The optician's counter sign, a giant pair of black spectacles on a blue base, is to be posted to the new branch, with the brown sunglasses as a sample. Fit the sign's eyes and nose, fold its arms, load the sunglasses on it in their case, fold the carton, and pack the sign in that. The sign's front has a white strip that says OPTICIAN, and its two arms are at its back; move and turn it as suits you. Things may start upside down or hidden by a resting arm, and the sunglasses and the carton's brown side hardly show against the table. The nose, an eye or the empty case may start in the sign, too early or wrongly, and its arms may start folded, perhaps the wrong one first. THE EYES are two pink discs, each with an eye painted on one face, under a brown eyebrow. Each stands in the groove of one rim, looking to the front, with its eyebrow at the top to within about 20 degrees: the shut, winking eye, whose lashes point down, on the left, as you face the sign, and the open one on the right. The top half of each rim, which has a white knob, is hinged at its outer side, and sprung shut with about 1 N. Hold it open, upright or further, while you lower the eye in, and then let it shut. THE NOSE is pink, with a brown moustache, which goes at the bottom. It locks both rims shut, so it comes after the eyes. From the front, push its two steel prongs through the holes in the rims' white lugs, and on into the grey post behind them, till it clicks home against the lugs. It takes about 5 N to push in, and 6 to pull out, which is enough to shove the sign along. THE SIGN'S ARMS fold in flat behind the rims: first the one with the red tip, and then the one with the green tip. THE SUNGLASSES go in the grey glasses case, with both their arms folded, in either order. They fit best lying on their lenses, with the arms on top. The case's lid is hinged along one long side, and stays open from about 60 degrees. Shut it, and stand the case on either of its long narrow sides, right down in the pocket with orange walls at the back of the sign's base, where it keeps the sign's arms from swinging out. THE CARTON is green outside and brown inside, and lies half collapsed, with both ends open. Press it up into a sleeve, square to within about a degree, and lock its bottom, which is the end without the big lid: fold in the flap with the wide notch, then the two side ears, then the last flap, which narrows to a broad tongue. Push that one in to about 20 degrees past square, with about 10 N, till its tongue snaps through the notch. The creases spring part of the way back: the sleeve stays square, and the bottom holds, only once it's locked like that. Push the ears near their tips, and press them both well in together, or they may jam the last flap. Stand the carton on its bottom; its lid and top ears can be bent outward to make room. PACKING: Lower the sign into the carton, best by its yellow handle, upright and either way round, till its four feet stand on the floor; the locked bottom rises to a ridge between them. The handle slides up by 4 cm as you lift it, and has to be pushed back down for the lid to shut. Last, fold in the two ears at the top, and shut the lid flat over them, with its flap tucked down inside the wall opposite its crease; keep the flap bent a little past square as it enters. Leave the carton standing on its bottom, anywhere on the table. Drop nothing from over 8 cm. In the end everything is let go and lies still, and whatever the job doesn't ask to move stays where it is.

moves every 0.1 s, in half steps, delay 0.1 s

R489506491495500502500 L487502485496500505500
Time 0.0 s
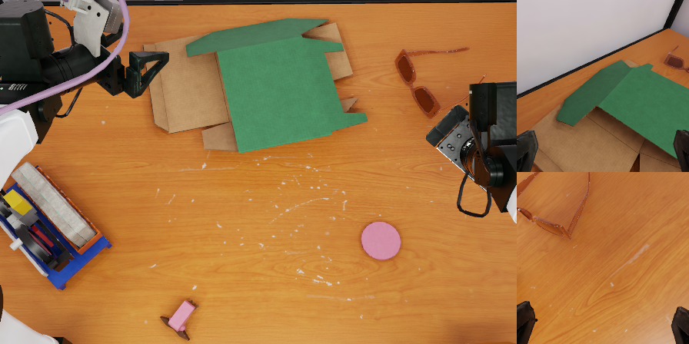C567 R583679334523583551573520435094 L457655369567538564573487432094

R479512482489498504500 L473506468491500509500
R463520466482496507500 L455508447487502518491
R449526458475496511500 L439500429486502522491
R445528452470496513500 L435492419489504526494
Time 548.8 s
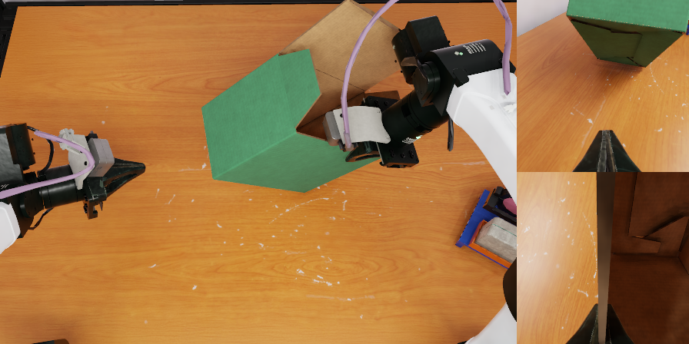C567 R535674326451587495480495598003 L455677326587534537540499408000

R544486469506480448498
R546488470508480447498
R546490470510482448498 L514490498502500496514
R548488471514482449498 L528478497503498493507
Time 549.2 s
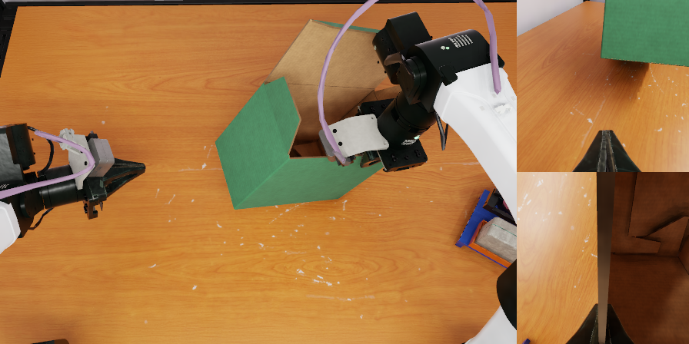C567 R540673324476597495470497595003 L455677326587534537540498408000

R554488471517484451498 L549460493506498487512
R561492470517486451498 L567446486505496483500
R554494467513488460498 L570438485505494483506
R547496468514486463498 L569432491506492481509
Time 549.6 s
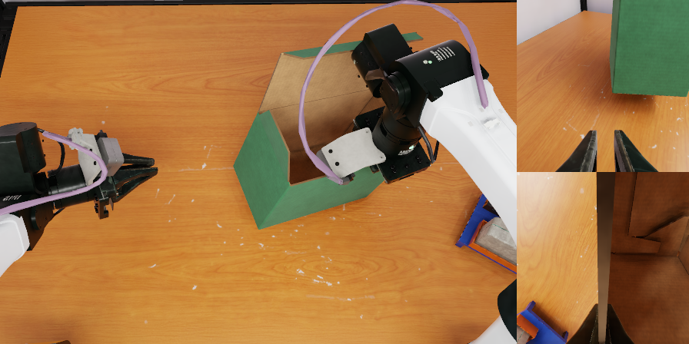C567 R545674321499600502462497593003 L461673324588529537539498408013

R543500471514486464498 L567432497505488478509
R540500474514488469498 L563438497503488477506
R534502482513490475498 L563436495504486476510
R526504490510494483498 L563430497506486476510
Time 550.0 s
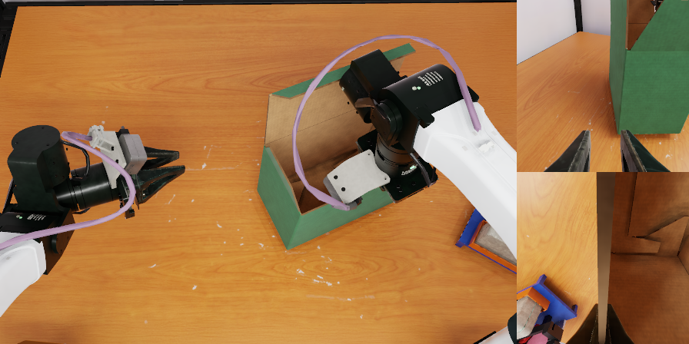C567 R551675317516598508456500590003 L473665323590521538539497408023

R520506494507494488498 L561428496508486477507
R513504495505496493498 L556430496508486477510
R510504493 L547436499508484477510
R507504494 L539440500507486479506
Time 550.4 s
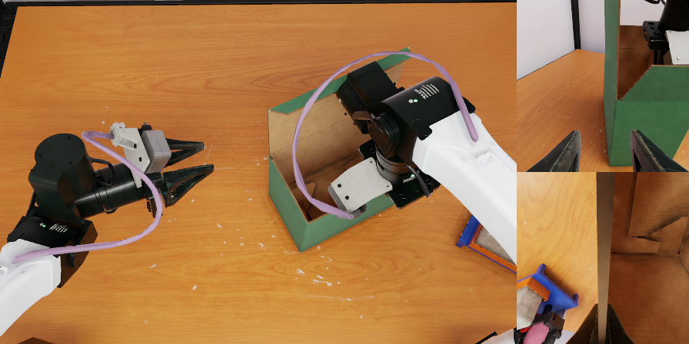C567 R553676317522597512455499589003 L482658321591515539540496408035

R505504493 L530442502507486479500
R505506493 L523446503508488482500
R505506493 L514452504509488484500
R505506493 L514454504508490486500
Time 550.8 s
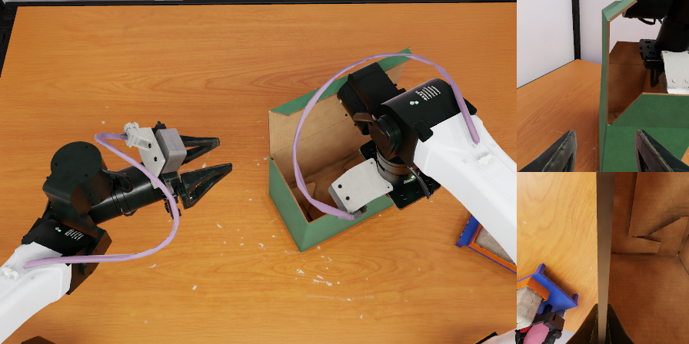C567 R553676317522597512455499589003 L488654320591510541542494409040

R505506493 L512454503508492486500
R505506493 L514454502508492486500
R504506495 L515452500510494487500
R503506497 L515454500510494487500
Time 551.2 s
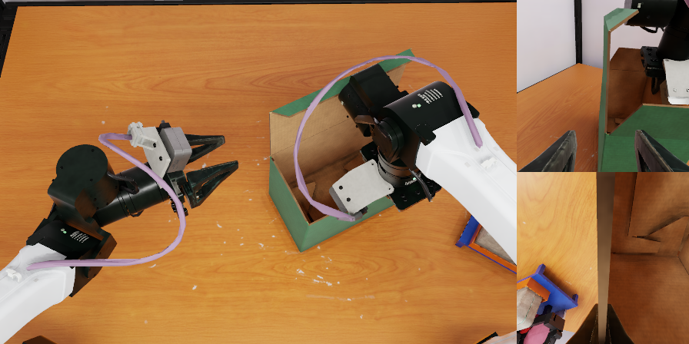C567 R553676317522597513455498589003 L491652320590507543544493410040

R503506497 L513454501508494486500
R503506497 L507460503507494488500
R503506497 L503464503507494490500
R503506497 L501468503507494490500
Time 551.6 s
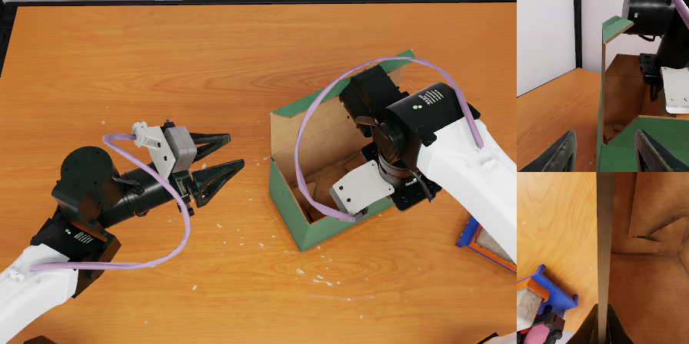C567 R553676317521597514455497589003 L493650320590505544544494410040

R503506497 L501470503507496490500
R503504497 L502470501507496490500
R503506497 L502470501507496490500
R503504497 L502472501506496492500
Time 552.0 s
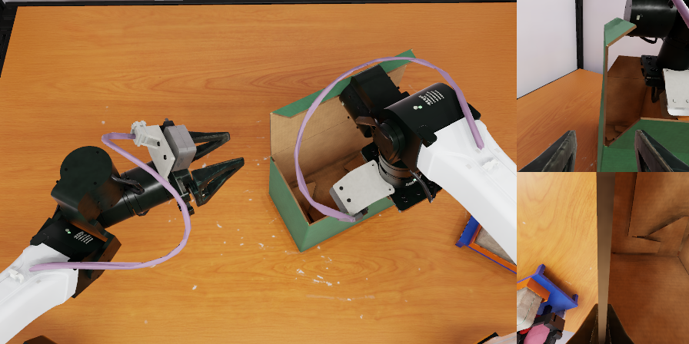C567 R553676317521597514455497589003 L493649320589505544545494411040

R503504497 L502472501506496492500
R503504497 L503472499506496492500
R503506497 L503472499506496492500
R503504497 L503472499506496492500
R503504497 L502472501506496492500
R503504497 L502472501506498492500
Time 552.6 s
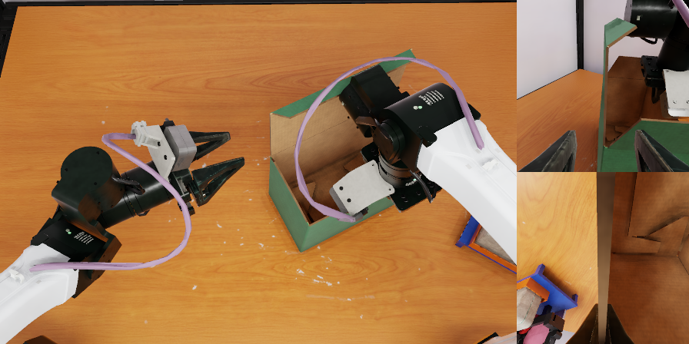C567 R553676317521597514454497589003 L493649320589505545545494411040

R503504497 L502472501506498492500
R503504497 L503472499506498492500
R503504497 L503474499506498492500
R503504497 L501474498506498492500
R503504497 L501474498506498492500
R503504497 L503474499506498492500
R503504497 L503474499506498492500
R503504497 L503474499506498492500
R502504496 L501474498506498492500
R502504496 L501474498506498492500
R501504498 L501476498506498492500
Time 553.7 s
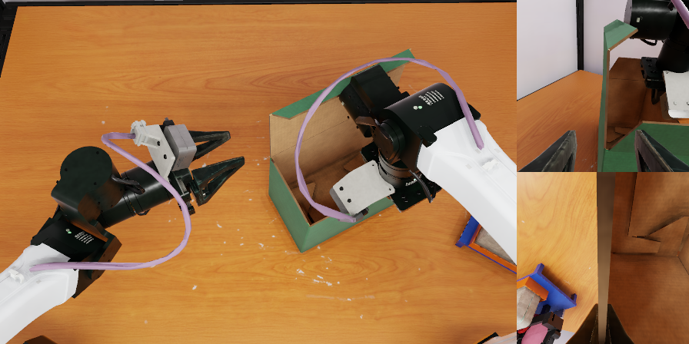C567 R553676317521597514454497589003 L493649320589504545545494411040

R501504498 L501478498505498493500
R501504498 L500480500505498493500
R501504498 L500480500505498493500
R503504499 L501480498505498493500
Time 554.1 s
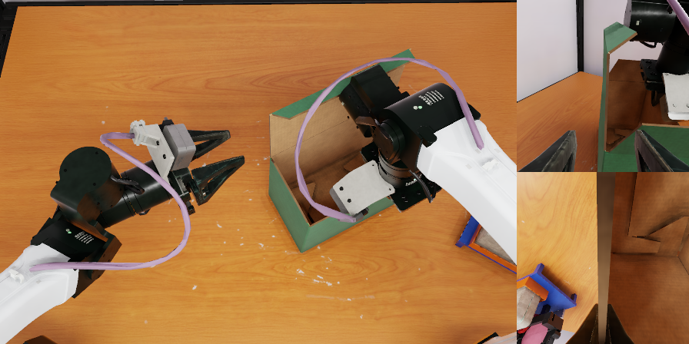C567 R553676317521597514454497589003 L493648320589503545545494411040

R501504498 L501480498504498495500
R500504500 L500482500504498495500
R501504498 L500482500504498495500
R500504500 L501482498504498495500
R501504498 L515480506504498495500
R500504500 L527480514502496495500
R501504498 L543478521502496495492
R501504498 L547482527501496494492
